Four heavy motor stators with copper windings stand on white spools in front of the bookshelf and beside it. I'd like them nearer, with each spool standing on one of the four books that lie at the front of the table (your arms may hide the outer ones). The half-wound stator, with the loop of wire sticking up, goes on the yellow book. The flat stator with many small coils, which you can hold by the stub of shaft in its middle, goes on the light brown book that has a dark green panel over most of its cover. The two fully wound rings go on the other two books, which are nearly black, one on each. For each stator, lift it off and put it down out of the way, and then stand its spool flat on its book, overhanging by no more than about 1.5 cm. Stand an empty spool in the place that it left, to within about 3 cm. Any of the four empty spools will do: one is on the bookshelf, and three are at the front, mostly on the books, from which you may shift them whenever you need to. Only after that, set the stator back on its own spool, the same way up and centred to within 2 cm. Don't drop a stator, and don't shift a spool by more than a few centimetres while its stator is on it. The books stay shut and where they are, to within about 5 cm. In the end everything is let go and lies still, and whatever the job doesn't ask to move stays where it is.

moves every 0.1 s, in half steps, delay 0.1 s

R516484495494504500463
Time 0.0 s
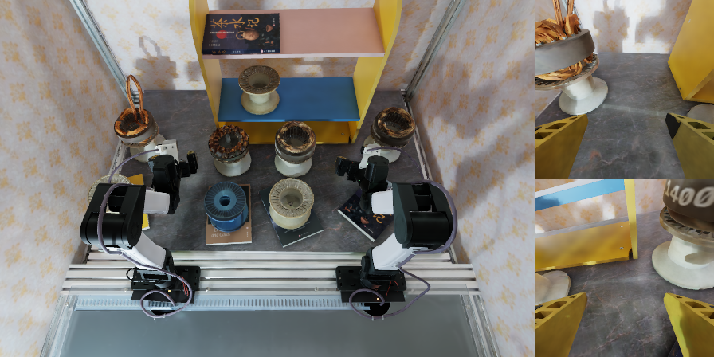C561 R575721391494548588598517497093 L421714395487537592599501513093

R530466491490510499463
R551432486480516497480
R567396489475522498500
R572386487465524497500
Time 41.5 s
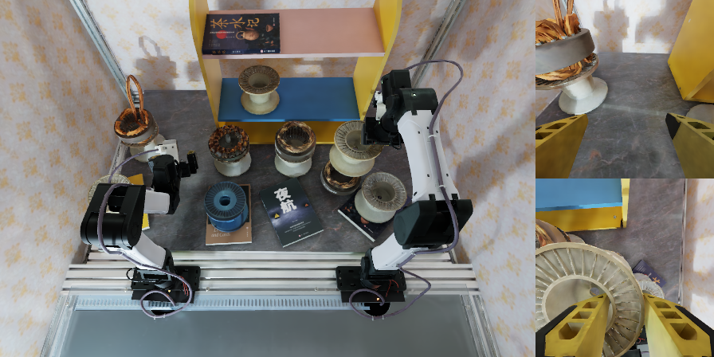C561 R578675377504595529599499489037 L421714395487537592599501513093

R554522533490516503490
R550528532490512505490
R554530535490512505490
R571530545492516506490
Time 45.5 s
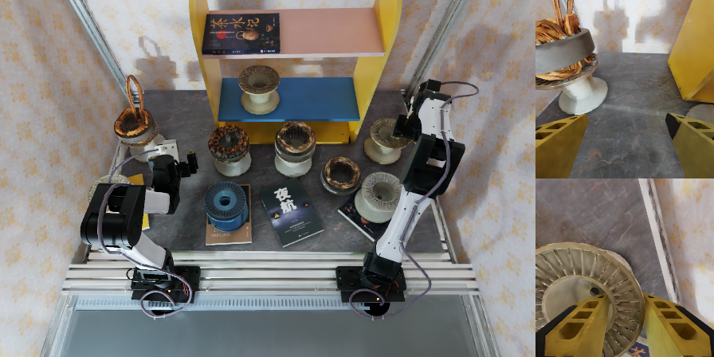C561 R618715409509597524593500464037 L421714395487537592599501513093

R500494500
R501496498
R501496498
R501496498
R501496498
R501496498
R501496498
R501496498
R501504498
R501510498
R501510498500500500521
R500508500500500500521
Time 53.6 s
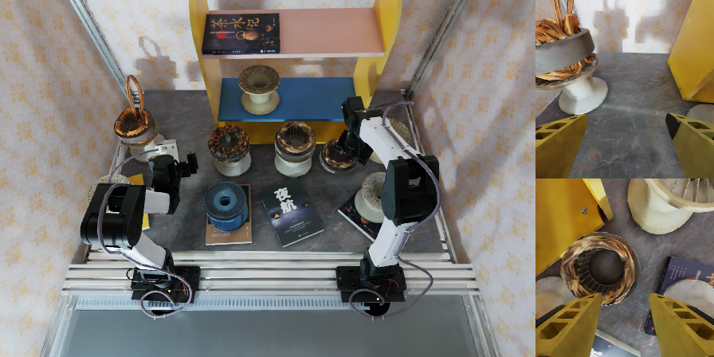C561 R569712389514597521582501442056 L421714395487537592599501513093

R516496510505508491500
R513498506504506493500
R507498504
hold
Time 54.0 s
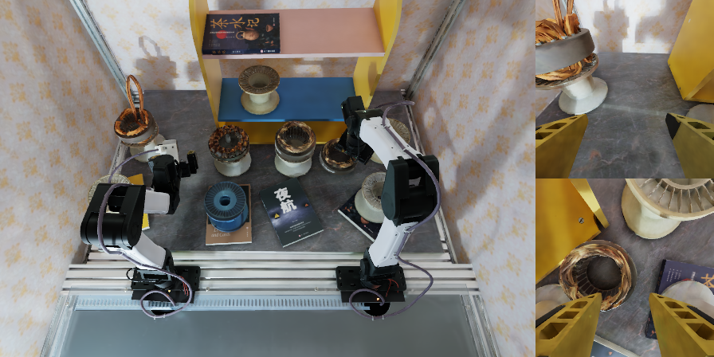C561 R572711390518596523579500439056 L421714395487537592599501513093

hold
hold
hold
R503522505
R509544511
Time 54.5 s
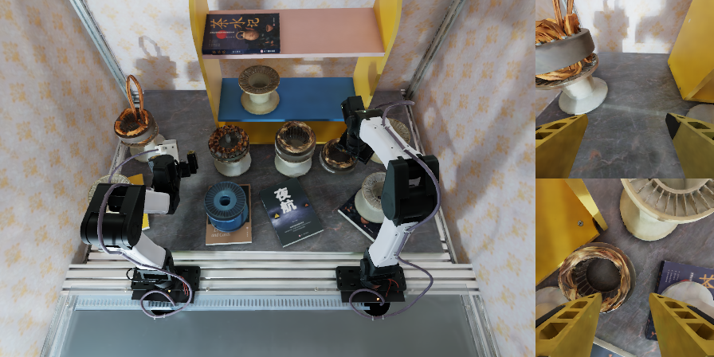C561 R572711390519595524579500439056 L421714395487537592599501513093

R512562515
R514568515
R513562517
R514542515
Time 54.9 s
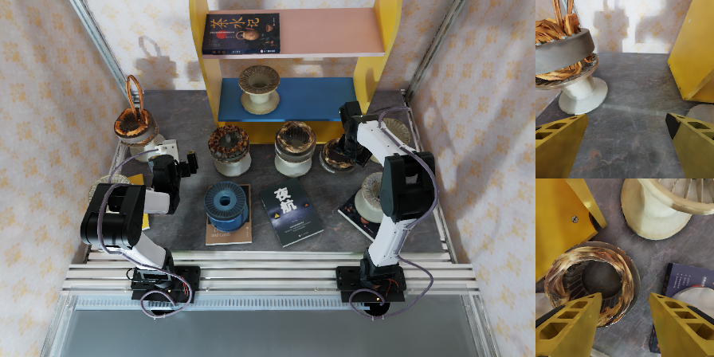C561 R572720391519595523579499439056 L421714395487537592599501513093

R513534513
R512532508
R511536506
R514538503493498502500
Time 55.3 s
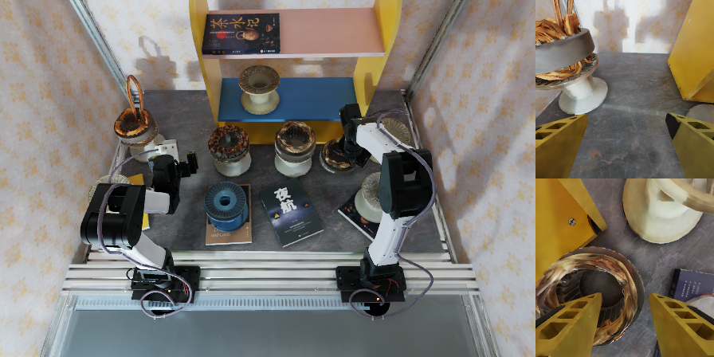C561 R573722393519595525579500439056 L421714395487537592599501513093

R514538503495498503500
R512536502495498503500
R510536501495496503500
R508530503495496503500
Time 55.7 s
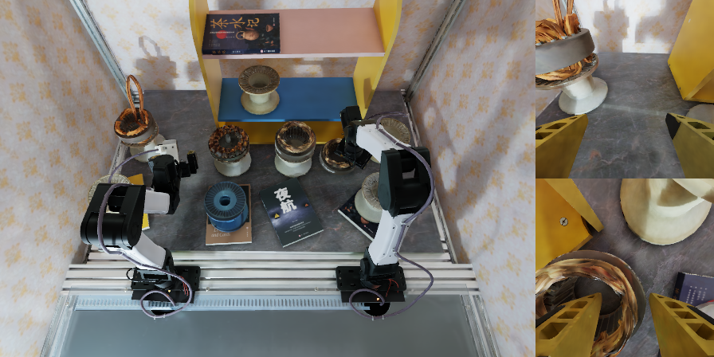C561 R574725394519595525579500438056 L421714395487537592599501513093

R507524498495496503500
R505520497495496503500
R506518496495496503500
R506518496493496502500
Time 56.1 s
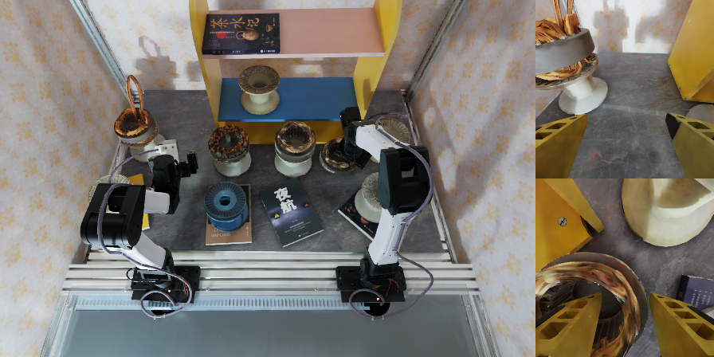C561 R574726395519595525579500438056 L421714395487537592599501513093

R506518494493498502500
R504516493493498502500
R501510496
R497506497
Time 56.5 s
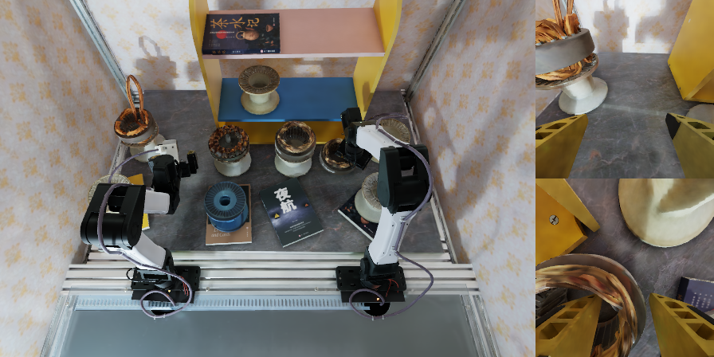C561 R575728394519595523579499439056 L421714395487537592599501513093

R497504497
hold
hold
R499500497500500500460
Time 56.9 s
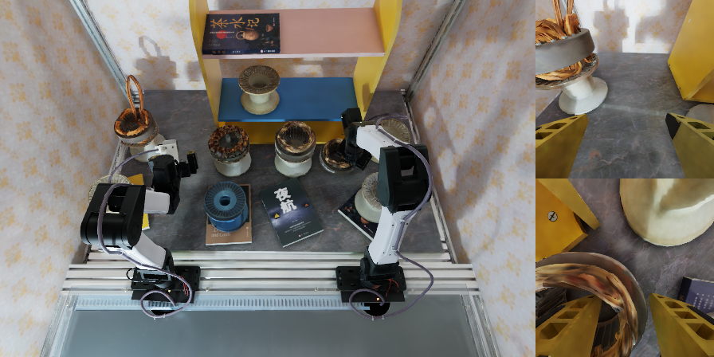C561 R574728394518596523580499440056 L421714395487537592599501513093

R501500498500500500460
R499500502502500501462
R494498506503502503471
R496498507504502501471
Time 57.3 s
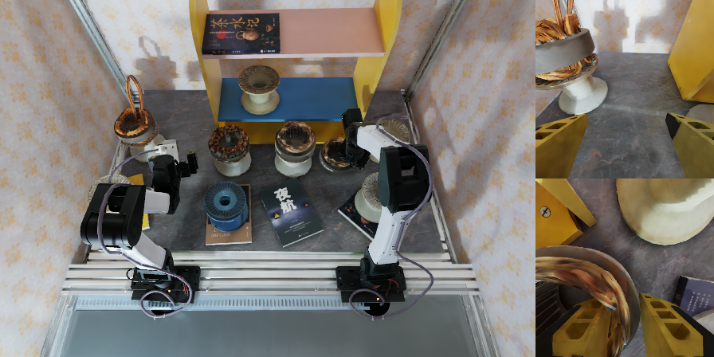C561 R575729393519596521580497440030 L421714395487537592599501513093

R496498507504502501471
R498476506
R499456504
R499434497
R498414493
R497416497506502502490
R499416502508500501490
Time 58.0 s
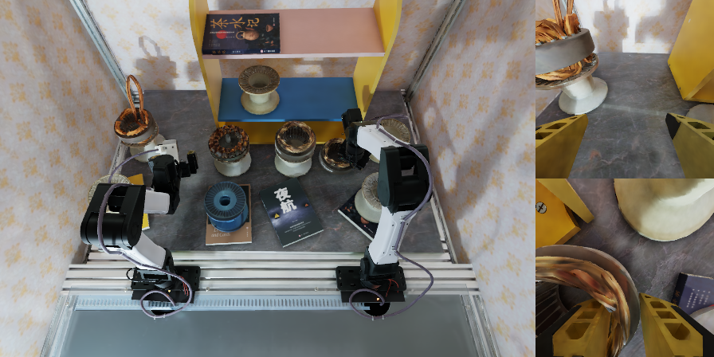C561 R575728391517597518579497439030 L421714395487537592599501513093

R501418509511500498490
R501418511513500498490
R501418511513500498490
R503418510513500498490
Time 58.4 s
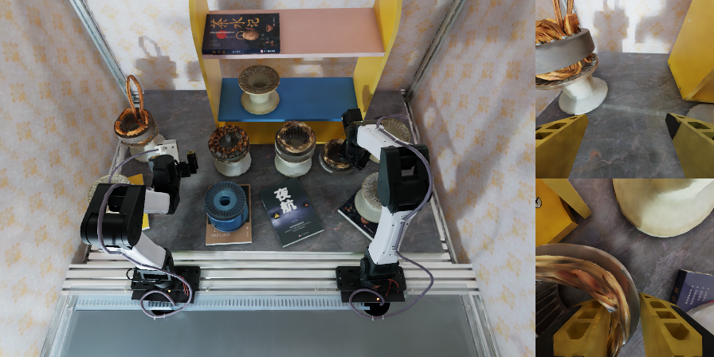C561 R575728391518597517579496439030 L421714395487537592599501513093

R504420514513500498490
R502424520517500499490
R501428528522500499490
R499434540527500501490
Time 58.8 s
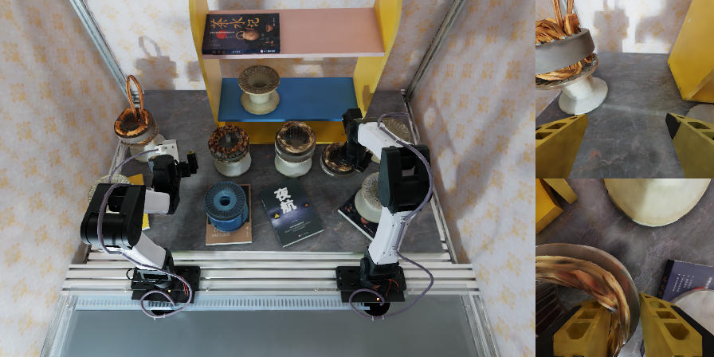C561 R575726385519598508579490440030 L421714395487537592599501513093

R498438550531500502490
R497450552531500502490
R495468545525500502490
R497490533516500501490
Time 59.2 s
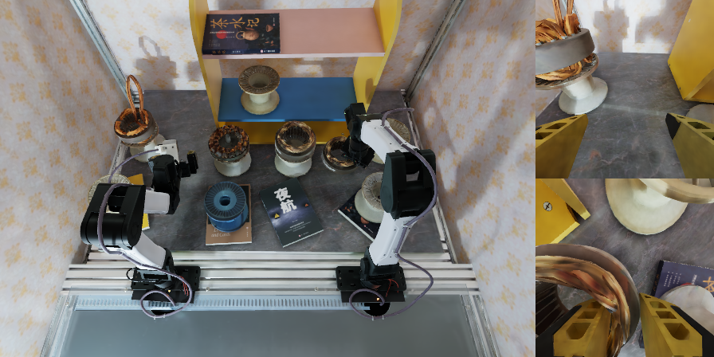C561 R575718389519597518579496439030 L421714395487537592599501513093

R498506525508500501490
R498510518506500500490
R499510516
R499510515
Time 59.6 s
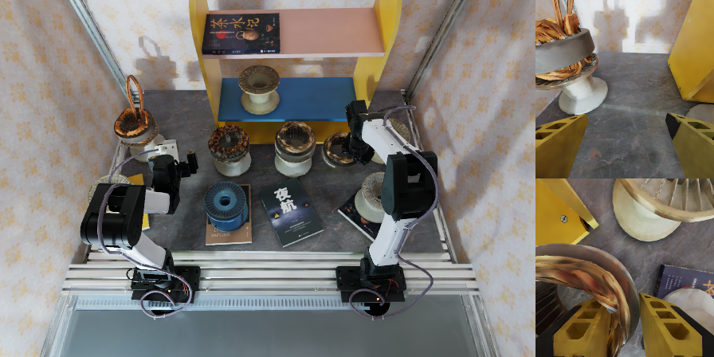C561 R575717390518596520580498439030 L421714395487537592599501513093

R501510511
R501512504
R500512500
R499512497
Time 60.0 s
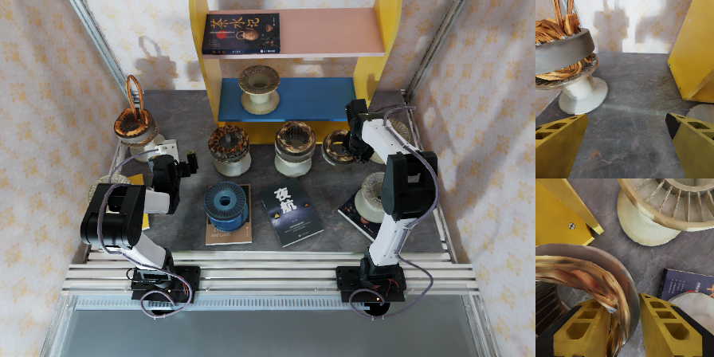C561 R575717392518596523579500439030 L421714395487537592599501513093

R499512496
R501512496
R501512496
R501512496
R499512496
R499508496
R499506496
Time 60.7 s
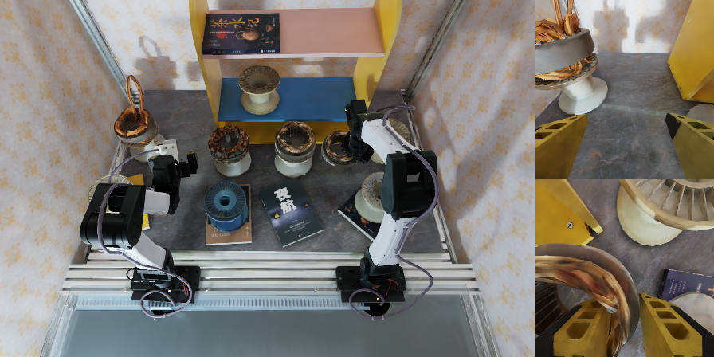C561 R575718392518596522579499439030 L421714395487537592599501513093

R501504496
R501504496
R501504496
R499504496
R499504496
R499504496
R501504496
R501502496
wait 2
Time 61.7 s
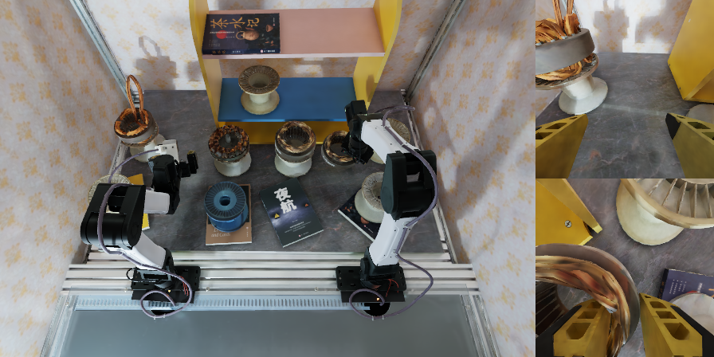C561 R575718392518596522580499439030 L421714395487537592599501513093

hold
R503482492500498500490
R505464485500496500490
R509436473497490501490
R513406462497486501490
R521368446497480501490
R527330439503474503490
R519340458509478505490
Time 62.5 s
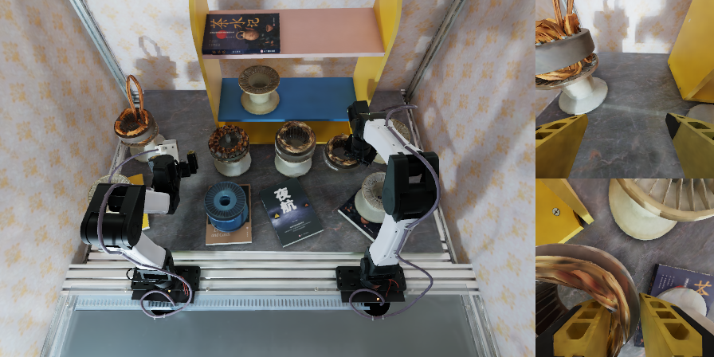C561 R578713386519597516583492445030 L421714395487537592599501513093

R518334453513476506490
R516344442508472509490
R521358419499470508490
R527364401495472509490
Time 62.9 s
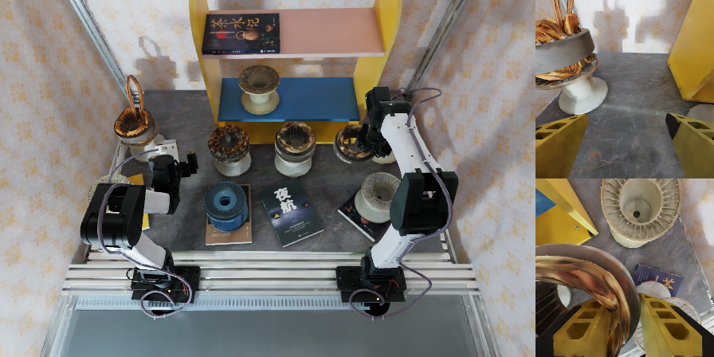C561 R584694383518596523587495452030 L421714395487537592599501513093

R529384396497478509490
R527404397499480510490
R523438400500484513490
R520464405499486515490
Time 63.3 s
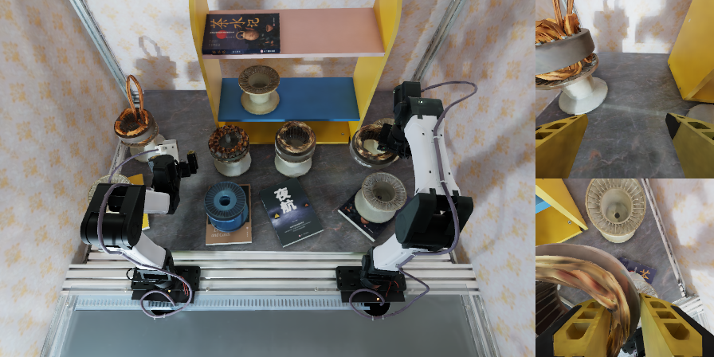C561 R593682371518596522589493455030 L421714395487537592599501513093

R518494409499490515490
R516522410495492515490
R507532424494492517490
R503536442499492516490
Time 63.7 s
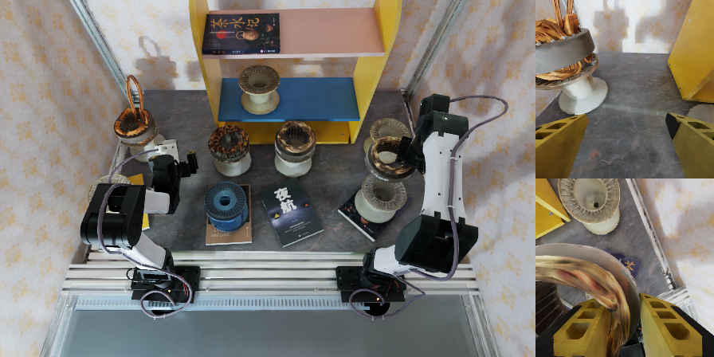C561 R602684357519596518588492453030 L421714395487537592599501513093

R496530456507492517490
R489524469511490517490
R481522481509488516490
R475524494509486518490
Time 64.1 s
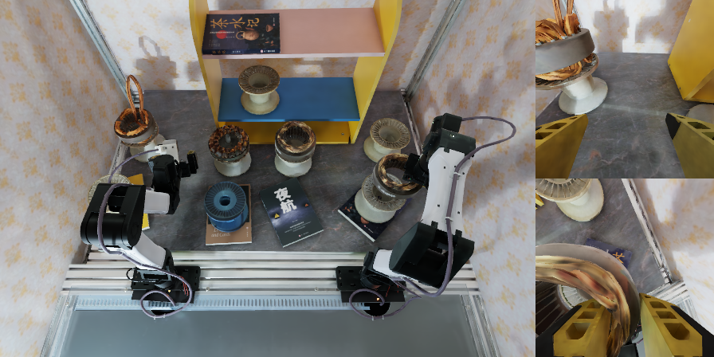C561 R606690350520597517587491451030 L421714395487537592599501513093

R472526501509486518490
R472520503509488518490
R470514500509490518490
R470510502509490518490
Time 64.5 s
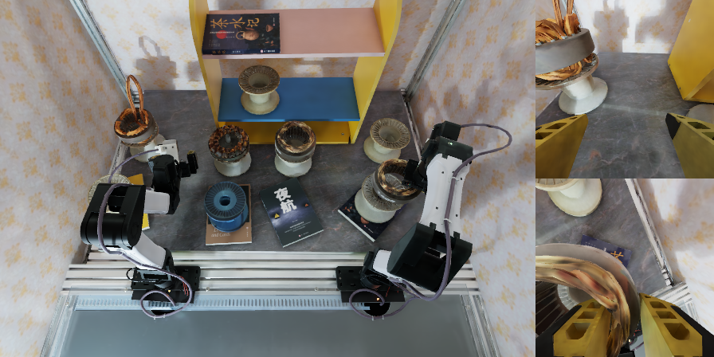C561 R606694350519597517588491453030 L421714395487537592599501513093

R468510502509492518490
R466514499507492517490
R466516499507492517490
R467512497506492519490
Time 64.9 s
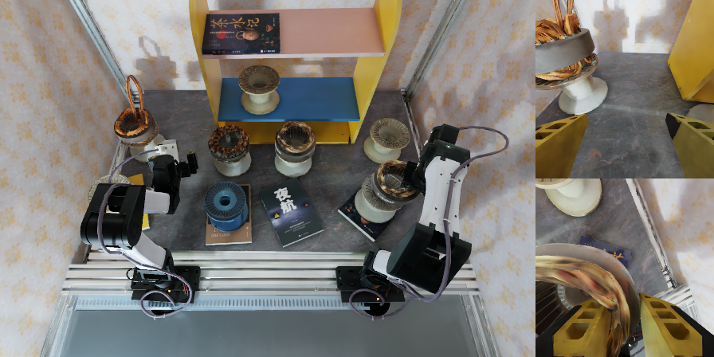C561 R606697350519596518588491453030 L421714395487537592599501513093

R466504499507492517490
R468498502509492518490
R468496502509492518490
R468496500507492517490
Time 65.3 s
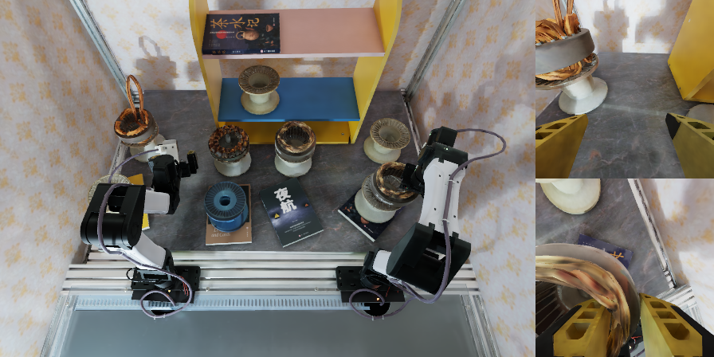C561 R607698350519596518588491453030 L421714395487537592599501513093

R466496499506492519490
R467498497504492518490
R472500497503492516490
R474502495499494515490
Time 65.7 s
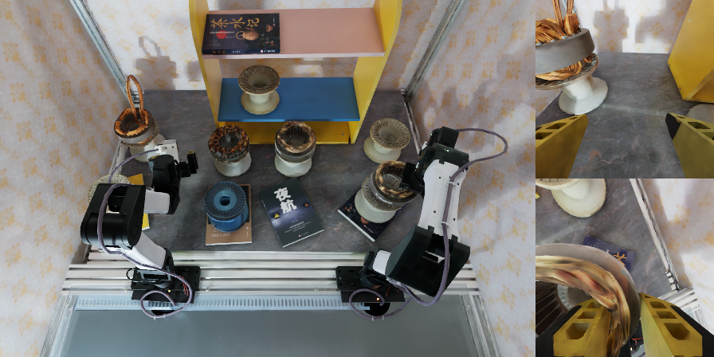C561 R605697350516596522589496454030 L421714395487537592599501513093

R479504495498496512490
R485504495497498509490
R491504497498500506490
R496502499
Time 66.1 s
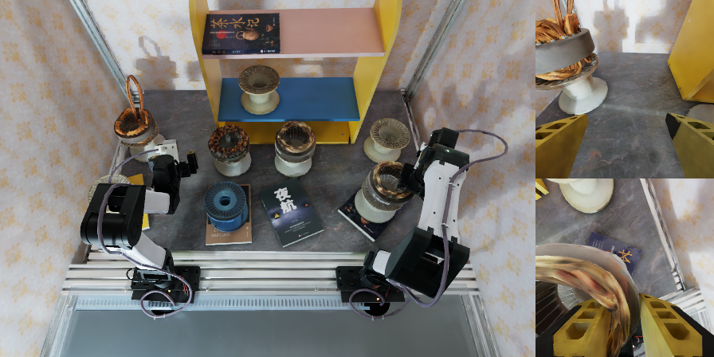C561 R603697350511597522590499456030 L421714395487537592599501513093

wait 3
R500516500
R500530500
R500530500
R503518505
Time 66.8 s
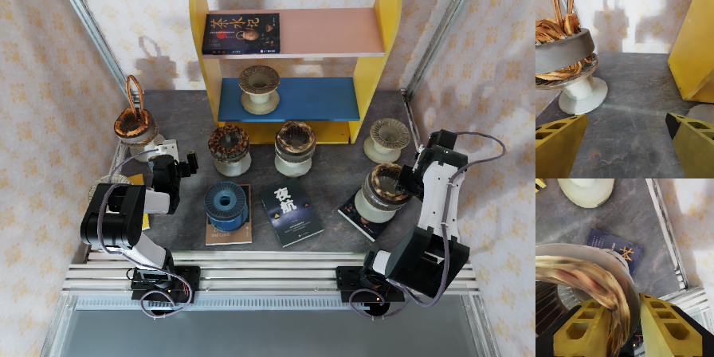C561 R602701348510598520590500456030 L421714395487537592599501513093

R507504511505500497528
R507506511505502497528
R508506509503502497524
R510532482482504496500
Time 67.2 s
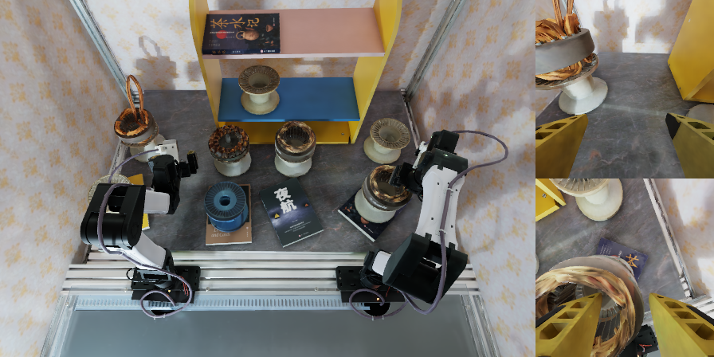C561 R601695354510593535590506457056 L421714395487537592599501513093

R510548470471504499500
R508546469471502499500
R505514466475502498500
R501478465480502497500
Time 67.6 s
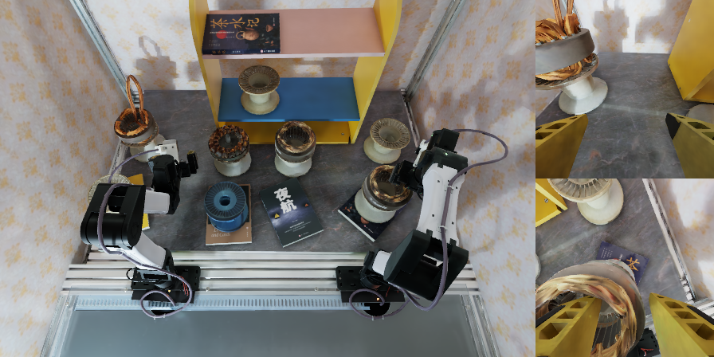C561 R602698354509595530590505456056 L421714395487537592599501513093

R495438460486500497500
R493406459491500497500
R490400456496500494500
R484404448501500492500
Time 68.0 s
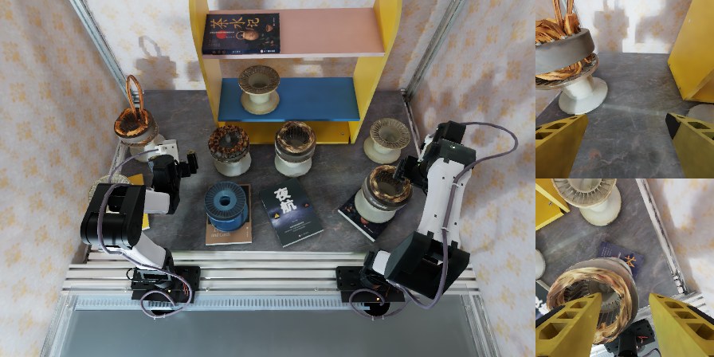C561 R602686352511595530590504456056 L421714395487537592599501513093

R473430455500494494500
R463446466500486494500
R444468491497474495500
R428482512495462496500
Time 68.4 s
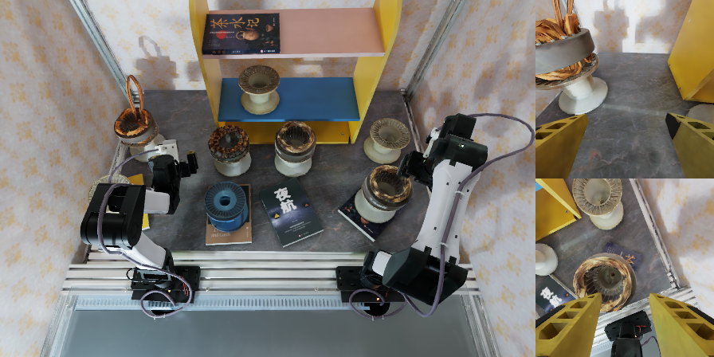C561 R597677350511594533592503461056 L421714395487537592599501513093

R441488512495468496500
R446490517495470496500
R443494525493468496500
R443496525495468496500
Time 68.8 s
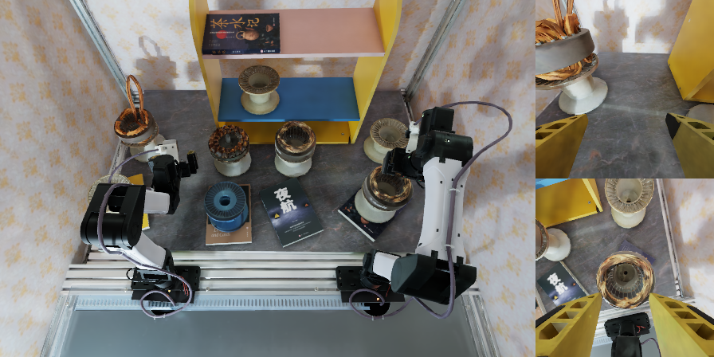C561 R586677354504594534598503480056 L421714395487537592599501513093

R442496529496470494500
R438496532497470495500
R434492539500468494500
R435494543502470494500
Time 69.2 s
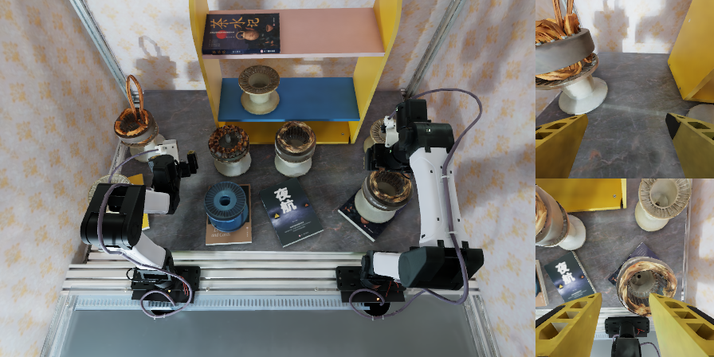C561 R575678359498595531600503498056 L421714395487537592599501513093

R435492550504472495500
R431492555506472496500
R451490545506480496500
R451492545506480496500
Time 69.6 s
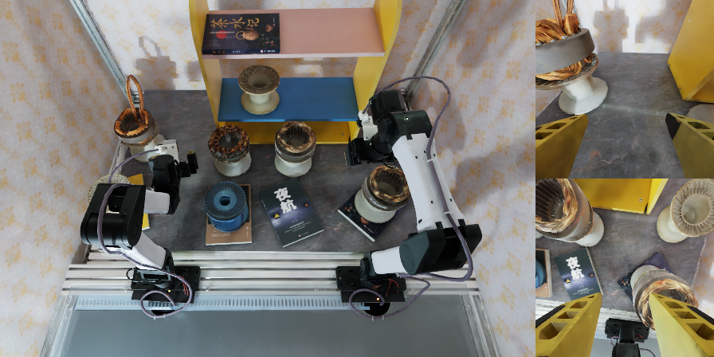C561 R563679366493596529599503514056 L421714395487537592599501513093

R444490546506478496500
R428490556504472495500
R445494545504476495500
R444494540502476494500
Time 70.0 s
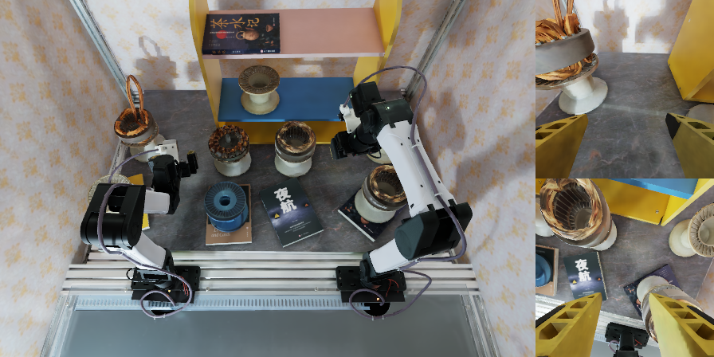C561 R553679373490596527597503525056 L421714395487537592599501513093

R439494536502472494500
R421492541500466494500
R441500524498472493500
R443506519496474492500
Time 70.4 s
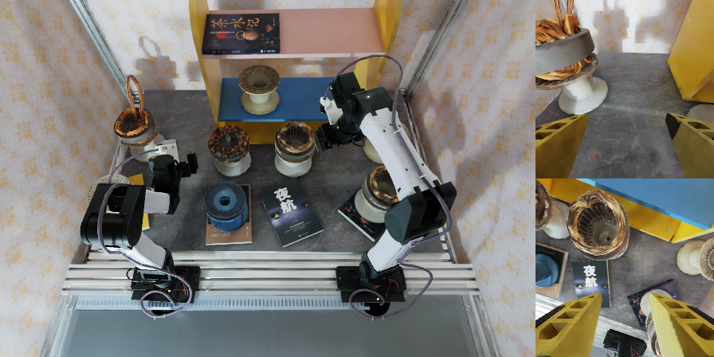C561 R542679380487595527593502536056 L421714395487537592599501513093

R440510515494472492500
R425510523494468492500
R443514512492474491500
R446518511492474491500
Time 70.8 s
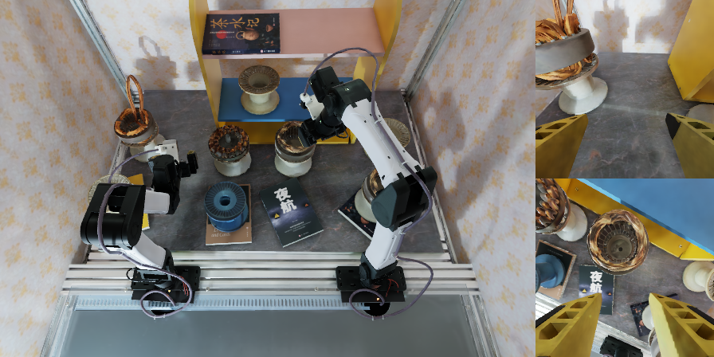C561 R531680385485595526588502547056 L421714395487537592599501513093

R448516510492476491500
R439514513492474491500
R442520508491476490500
R468518495490482492500
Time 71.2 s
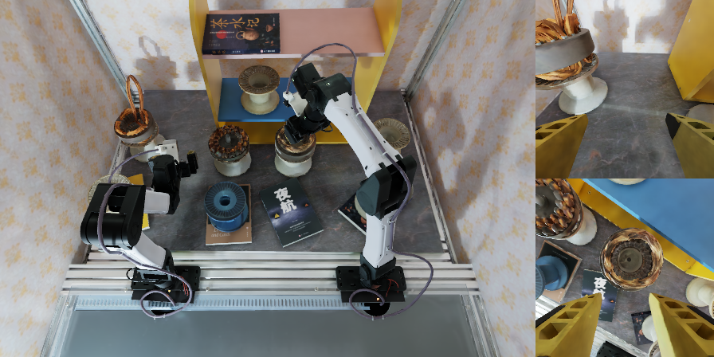C561 R522682390484596524584501555056 L421714395487537592599501513093

R478516490490484492500
R482514492492486493500
R476514496494486494500
R475520492492486493500
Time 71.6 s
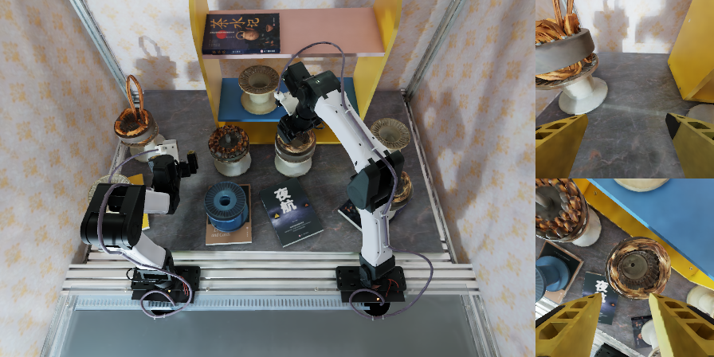C561 R519684392484596522582500558056 L421714395487537592599501513093

R480520491492488493500
R484516492494488494500
R484514492494488494500
R484514490494488494500
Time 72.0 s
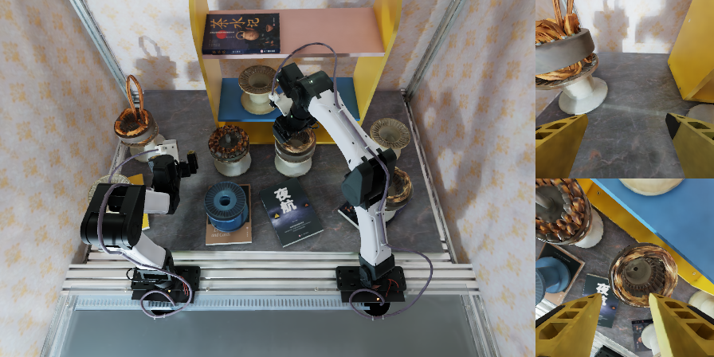C561 R516686393484596521580500559056 L421714395487537592599501513093

R484514490494488494500
R490514486494490494500
R494510485493490496500
R497508484493492496500
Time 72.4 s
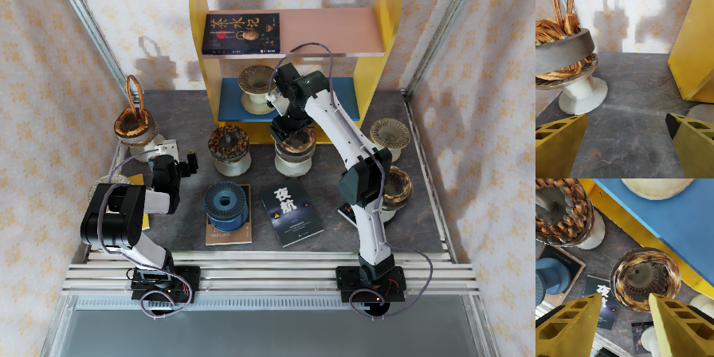C561 R514686393484596521580500561056 L421714395487537592599501513093

R497508484493492496500
R497508484493492496500
R497508484493492496500
R496508486493494496500
R497506490495494496500
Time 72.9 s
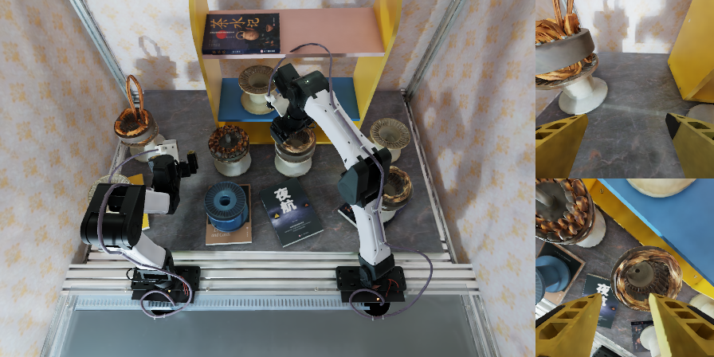C561 R514687392485597519578500562056 L421714395487537592599501513093

R498504493
hold
hold
hold
